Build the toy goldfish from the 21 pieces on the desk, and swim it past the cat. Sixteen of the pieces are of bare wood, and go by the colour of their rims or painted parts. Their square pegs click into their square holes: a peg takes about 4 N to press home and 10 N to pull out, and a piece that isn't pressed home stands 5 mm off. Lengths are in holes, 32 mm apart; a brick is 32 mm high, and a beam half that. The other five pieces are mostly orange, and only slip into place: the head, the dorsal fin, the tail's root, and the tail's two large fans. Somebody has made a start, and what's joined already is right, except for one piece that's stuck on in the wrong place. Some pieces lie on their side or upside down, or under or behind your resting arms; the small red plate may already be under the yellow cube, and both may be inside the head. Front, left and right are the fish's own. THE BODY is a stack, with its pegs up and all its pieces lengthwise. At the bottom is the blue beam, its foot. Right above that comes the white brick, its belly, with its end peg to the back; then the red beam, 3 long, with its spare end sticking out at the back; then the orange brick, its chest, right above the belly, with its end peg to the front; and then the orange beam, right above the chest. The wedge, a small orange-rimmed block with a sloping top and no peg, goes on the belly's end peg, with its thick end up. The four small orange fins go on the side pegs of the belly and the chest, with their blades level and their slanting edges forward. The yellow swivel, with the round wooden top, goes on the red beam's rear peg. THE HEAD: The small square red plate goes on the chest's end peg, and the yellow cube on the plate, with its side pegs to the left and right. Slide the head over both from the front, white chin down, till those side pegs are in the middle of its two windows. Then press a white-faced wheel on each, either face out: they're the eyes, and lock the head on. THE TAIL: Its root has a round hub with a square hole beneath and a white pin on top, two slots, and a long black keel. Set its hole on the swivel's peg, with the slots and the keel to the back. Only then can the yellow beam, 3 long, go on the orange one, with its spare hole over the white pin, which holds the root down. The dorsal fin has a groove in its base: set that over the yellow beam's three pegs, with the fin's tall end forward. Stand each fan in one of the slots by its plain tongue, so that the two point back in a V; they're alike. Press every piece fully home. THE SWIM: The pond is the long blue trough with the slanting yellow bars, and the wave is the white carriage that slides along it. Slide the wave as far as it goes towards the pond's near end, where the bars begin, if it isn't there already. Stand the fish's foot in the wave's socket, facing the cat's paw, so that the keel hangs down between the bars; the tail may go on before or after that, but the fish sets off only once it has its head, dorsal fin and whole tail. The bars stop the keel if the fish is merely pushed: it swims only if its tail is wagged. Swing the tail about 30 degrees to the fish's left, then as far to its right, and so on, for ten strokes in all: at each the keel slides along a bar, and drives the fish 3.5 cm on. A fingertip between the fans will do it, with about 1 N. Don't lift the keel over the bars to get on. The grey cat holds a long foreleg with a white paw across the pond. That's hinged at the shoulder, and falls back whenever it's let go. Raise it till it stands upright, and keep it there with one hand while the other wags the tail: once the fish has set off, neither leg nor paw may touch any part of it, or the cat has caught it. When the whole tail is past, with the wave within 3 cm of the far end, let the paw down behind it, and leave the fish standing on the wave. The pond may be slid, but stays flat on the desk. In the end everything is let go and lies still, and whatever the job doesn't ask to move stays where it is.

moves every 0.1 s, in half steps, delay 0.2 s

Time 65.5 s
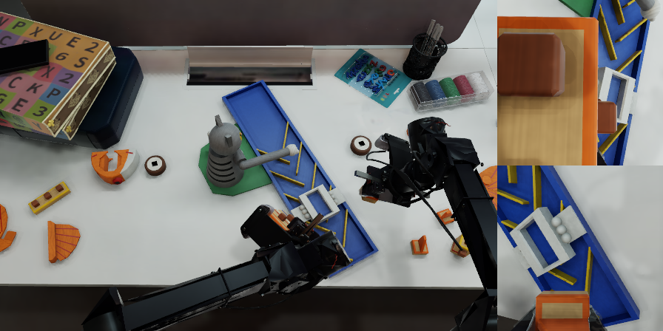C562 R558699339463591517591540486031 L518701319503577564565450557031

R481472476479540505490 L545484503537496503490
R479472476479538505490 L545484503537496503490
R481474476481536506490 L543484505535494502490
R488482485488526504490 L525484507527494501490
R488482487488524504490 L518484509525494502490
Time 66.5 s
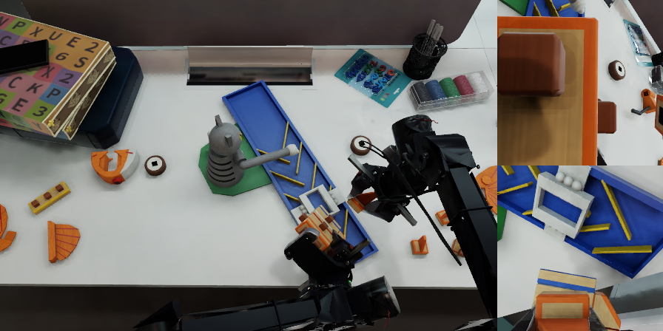C562 R549689331461591510569537438031 L536699317503550586567435536031

R489504494498506499490 L506486506516496503490
R489504496498506499490 L507488505516496503490
R491504497 L506488506516496502490
R496502501 L502490507512496502490
L497490508510494501490
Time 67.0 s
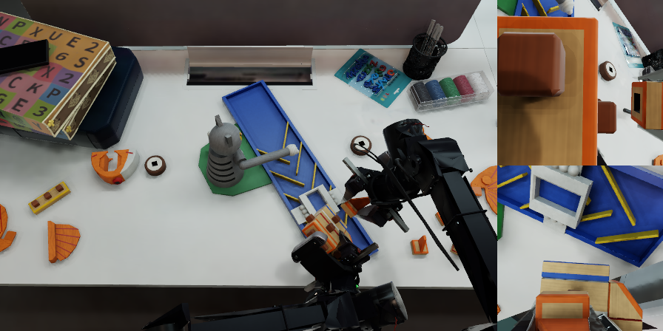C562 R545689329460591509565535432031 L539699316503545589568433531031

R503500503 L494492506509494503490
R503500503 L494490506509494503490
R503500503 L494490506509496503490
R504500501 L494492506508496501490
L494494504506496502490
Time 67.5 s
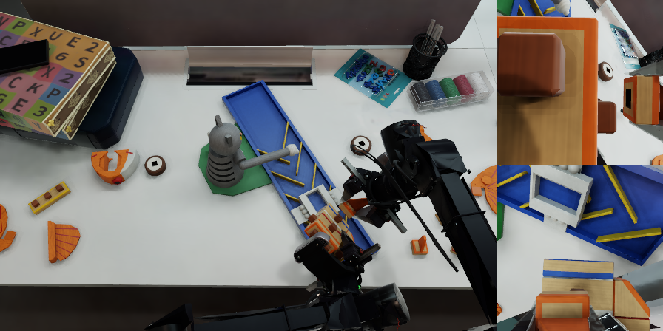C562 R544689329460591509564535431031 L540698316503543590568433530031

L497494503
L497496501
hold
hold
hold
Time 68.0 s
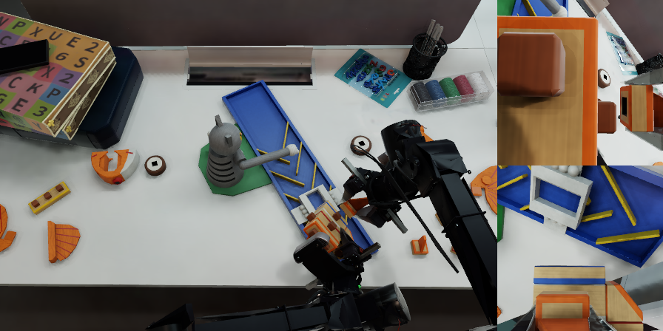C562 R545689329461591510564535431031 L539697317500540592568432529031

R496504499499500502490
R492510497499500504490
R491508497
R488506498496500505490
R488508498496498505490
R489508496496498505490
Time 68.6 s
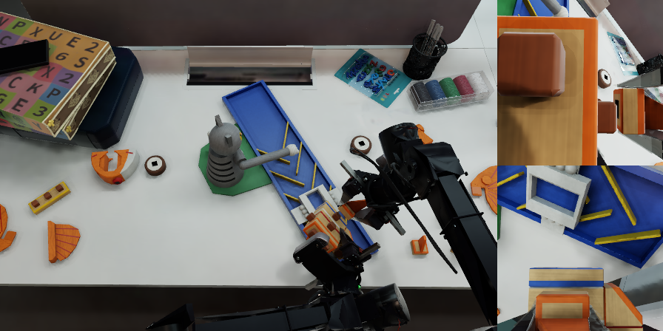C562 R544691328460591509564534431031 L539697317500540592568433529031

R492506497
R496502499
hold
hold
hold
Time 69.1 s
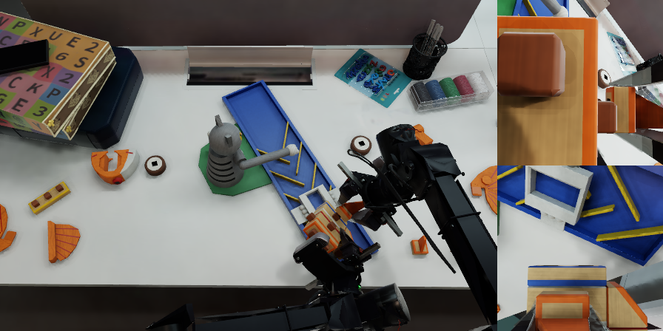C562 R543692328459591508564535431031 L539697317500540592568433529031

hold
R498504499
R496504499
R496504501
R494504500
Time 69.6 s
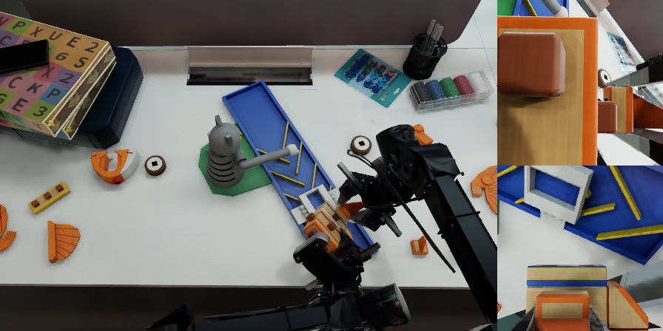C562 R543692328458590507564535431031 L539697317500540592568433529031

R494502500
R496500501
R498500499
R499500497
R499502497
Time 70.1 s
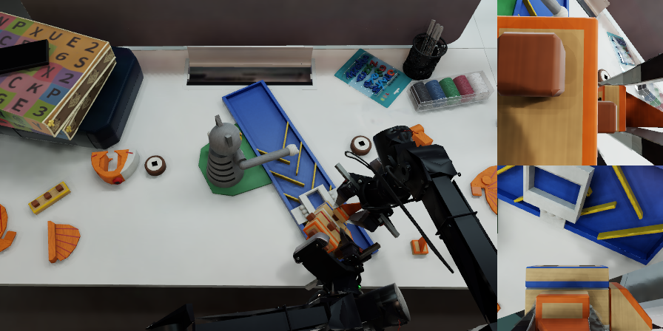C562 R542693328458590507564535431031 L539697317500540592568433529031

R501502496
R502502501
R503500503
R501498503
hold
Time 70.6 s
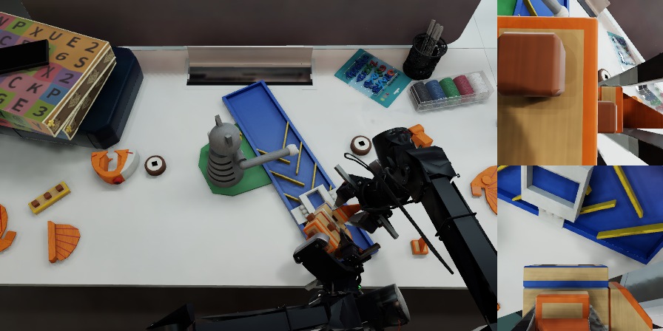C562 R541693327457590506564535431031 L539697317500540592568433529031

R499500502
R497502501
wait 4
R496508499497500501490
R491518495494500506490
R488522492492500510490
R485522488490498511490 L502496501
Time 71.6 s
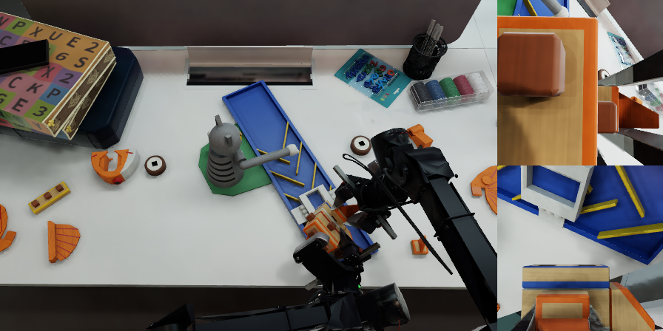C562 R541694327457590506563535431031 L539697317500540592568433529031

R483522488490498509490 L504492501
R482524485490498509490 L504488501504500495490
R478524484490498511490 L503486503505498493490
R475520480487496512490 L505480504507498492490
R473518480487496512490 L505474504508496490490
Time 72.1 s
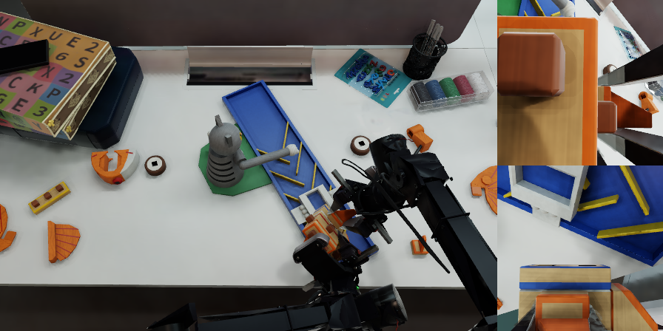C562 R540698326453588504561536429031 L539700317500543590571437530031

R470520477486496514490 L505474504508496490490
R472518477486494510490 L508474503508498490490
R474514478486492503490 L509470503508498488490
R476512479485490505490 L509468503509498486490
R476512477483490511490 L510468501509498486490
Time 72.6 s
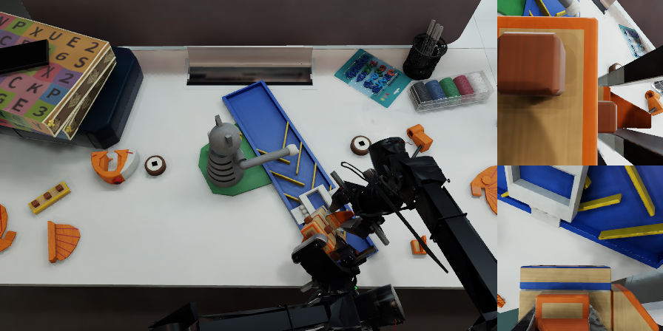C562 R539700327451587504560536429031 L538702317499544590573439531031

R478512473486496516490 L511468500508498488490
R478510471489502519490 L511468500508498488490
R476508472491502514490 L508466501508498488490
R475508476493500508490 L509464505509496486490
R474508478489494507490 L509466505509496486490
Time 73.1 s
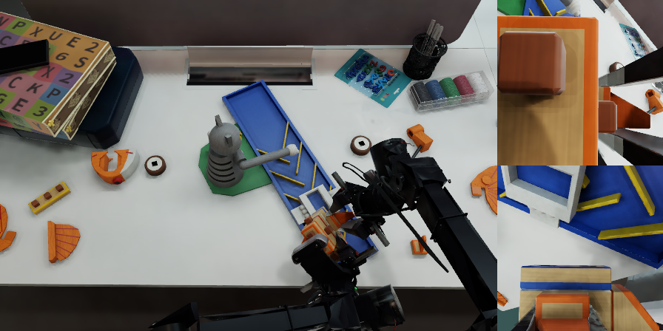C562 R539701326449586504558537428031 L538703316499544590573439531031

R474508478485488505490 L509466505509496486490
R486490486492490499490 L509466505509496486490
R498474493501494492490 L509466503509498486490
R503468497503496491490 L508470503508498490490
R505472498503498491490 L503484499
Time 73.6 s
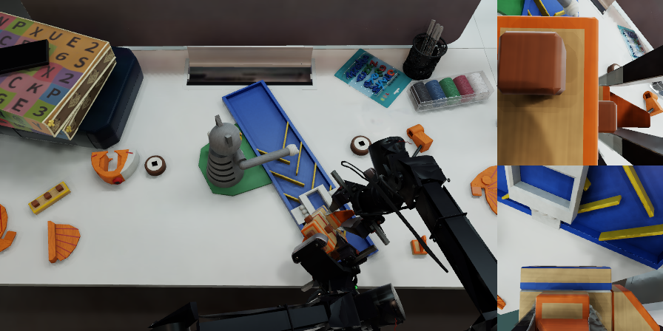C562 R539699327453588505560536429031 L538701317499543591571436531031

R505482498503498492490 L499498496
R504486499503500492490 L498508495
R504492501 L495514496496502505490
R501498503 L494518498495502507490
L494520498495502509490
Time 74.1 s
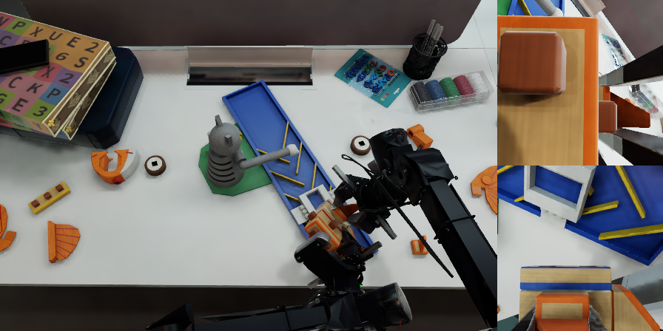C562 R541693327459591508564535431031 L540696318501538592566430528031

R503502503 L494518498495502509490
R503502503 L496518499495502509490
R503502503 L496518499495502507490
R503502503 L498516499496502505490
R503502503 L498516499496502505490
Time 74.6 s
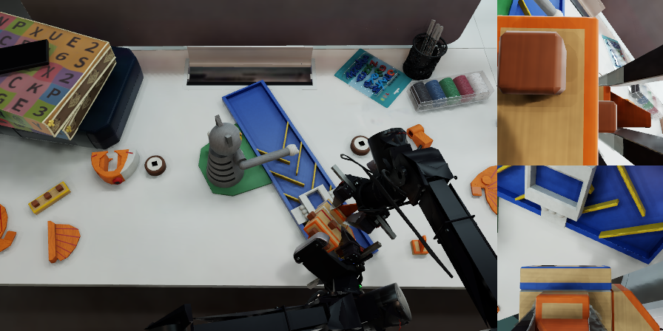C562 R540693327459591508564535431031 L540695317501538592566430528031

R503500503 L498514499496502505490
R503500503 L500512500496502505490
R503500503 L500512500
R503498503 L501510498
R503498503 L500510500
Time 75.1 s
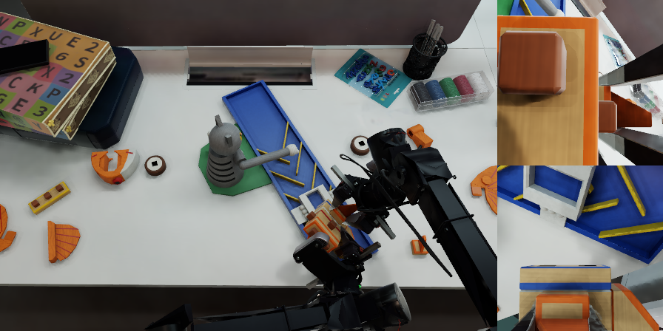C562 R540693327459591507564534431031 L539696317500538592567431528031

R503498503 L500510500
R503498503 L501508498
L501508498
L500506500
L498506499
L499506497
L499506497
L498506499
L500506500
L500504500
L499504497
L499504497
L498504499
L498504499
R499500502502500501515 L498504499
R501500503502500501515 L498504499
R499500502502500501513
R482504485494494506500 L509476505508498490490
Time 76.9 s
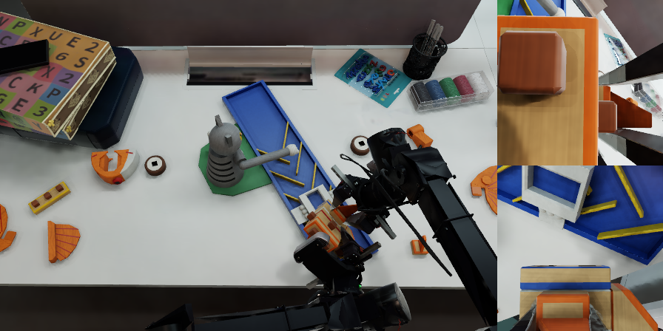C562 R542693328461592510563534431037 L539698317500541591569434529031

R481504483494494506500 L509472503508498488490
R485504484494496506500 L508474503508498490490
R491504488494498504500 L504480501505498493490
R505484493 L499482508506496496490
R513468492 L496484511505496498490
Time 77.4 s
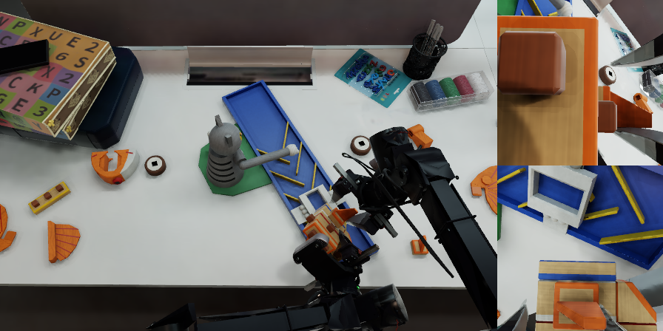C562 R541693328460591510563535431045 L539699317501541591569434530031

R525448490 L491490514503494499490
R534438487 L488496515
R528454487 L489500513
R547490493493506489500 L489502513
R567512503493512483500 L489500513502496501490
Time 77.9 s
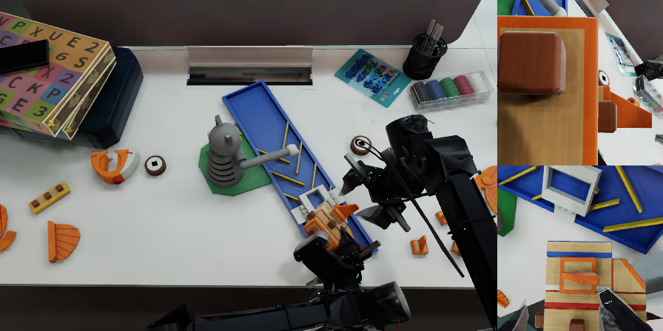C562 R544681328458590511563537431045 L539697318500540592567432529031

R570516506495512479500 L490500511
R566526506497512478500 L489500513
R567538509497512478500 L489500513502496501490
R571544515498514476500 L489498513
R574544518500514477500 L489498513499494502490
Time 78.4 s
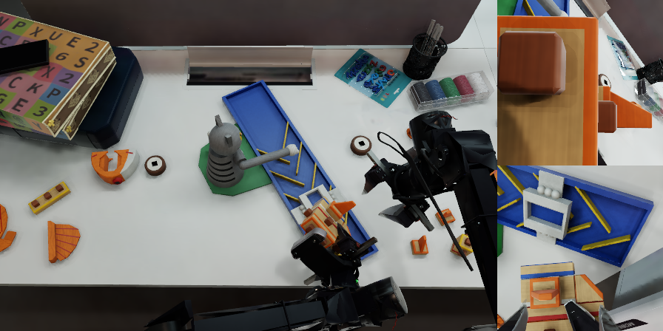C562 R557684329468594511560529425045 L538697320499539592567432530031

R572546517500516477500 L486498514
R572546517498516476500 L486502514
R576544514498516476500 L486508516501496503490
R577544510498516476500 L488504515502496501490
R576542508498516476500 L488500517500494500490
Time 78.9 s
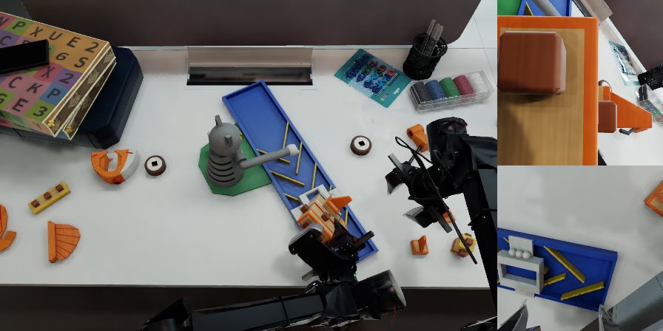C562 R572694332485598513554520418045 L537697322497540592566432532031

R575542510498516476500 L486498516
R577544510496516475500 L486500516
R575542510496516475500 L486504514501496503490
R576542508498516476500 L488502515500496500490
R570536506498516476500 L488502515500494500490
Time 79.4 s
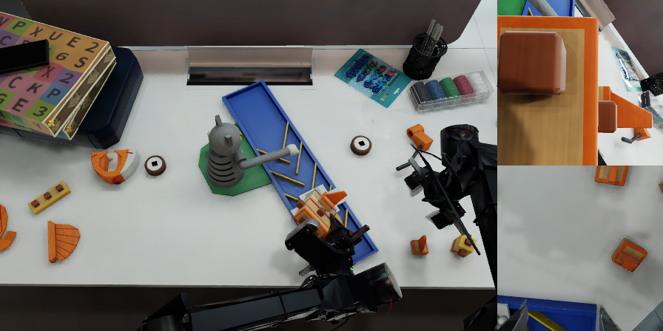C562 R586703335499599513547512413045 L535697324495539592565432533031

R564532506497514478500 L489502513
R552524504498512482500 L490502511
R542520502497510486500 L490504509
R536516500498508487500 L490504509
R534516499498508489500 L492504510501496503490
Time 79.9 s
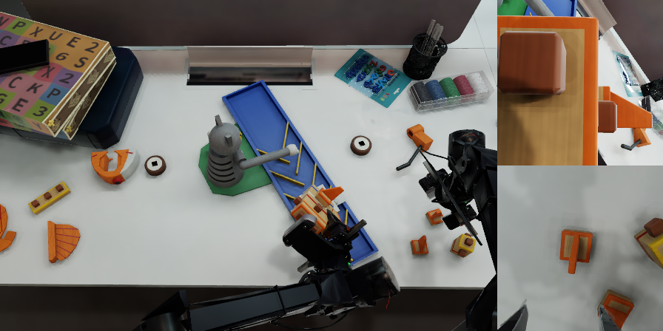C562 R599711337514598512539505408045 L534696327493539592564431534031

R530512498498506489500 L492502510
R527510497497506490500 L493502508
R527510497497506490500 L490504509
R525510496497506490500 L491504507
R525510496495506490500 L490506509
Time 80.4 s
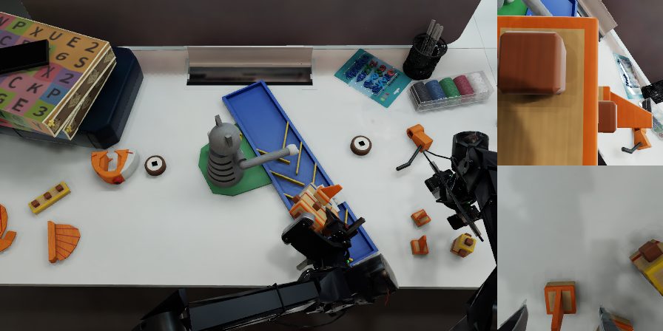C562 R604714338519598512536504407045 L533696327493539592564431535031

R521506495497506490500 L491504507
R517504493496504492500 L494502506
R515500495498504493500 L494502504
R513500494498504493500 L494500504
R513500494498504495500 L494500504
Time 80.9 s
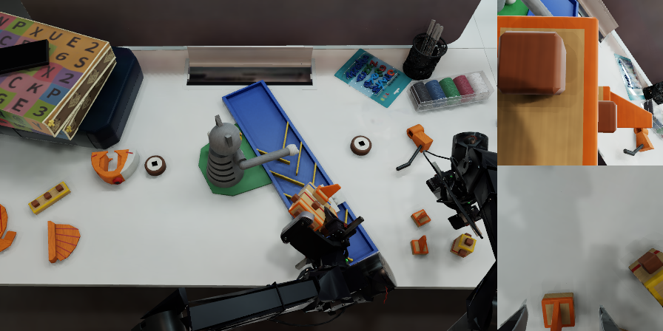C562 R606716339521597511535503406045 L533697328492539592564432535031

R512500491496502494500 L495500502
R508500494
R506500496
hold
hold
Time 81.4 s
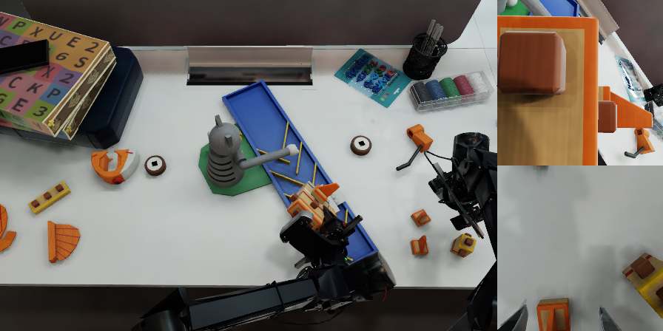C562 R607716338524597510534501406045 L532697329491539592564432535031

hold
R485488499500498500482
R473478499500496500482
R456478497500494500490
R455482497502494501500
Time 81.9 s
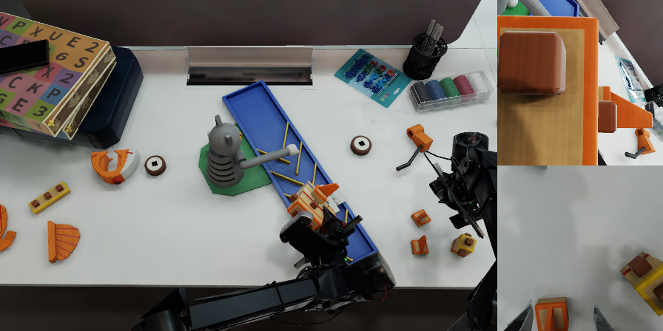C562 R606715338524597509535500406034 L532697329491539592564432535031

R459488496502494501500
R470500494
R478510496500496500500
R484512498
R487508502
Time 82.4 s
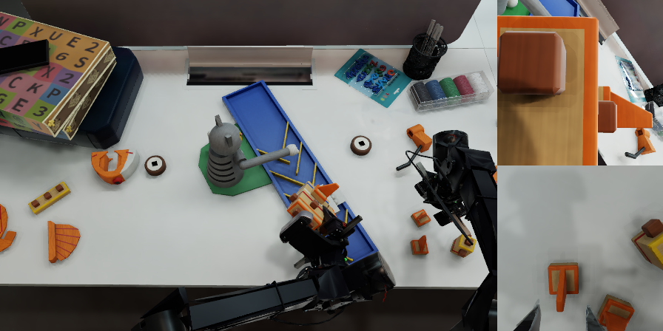C562 R598712337523597510539501408028 L532697329491539592564432535031

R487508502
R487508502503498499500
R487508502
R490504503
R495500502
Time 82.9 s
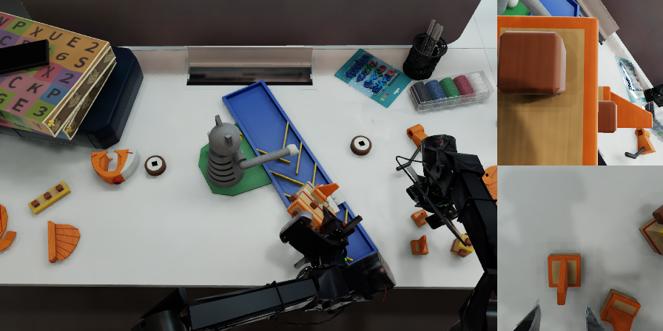C562 R594716337523597510541500409028 L532697329491539592564432535031

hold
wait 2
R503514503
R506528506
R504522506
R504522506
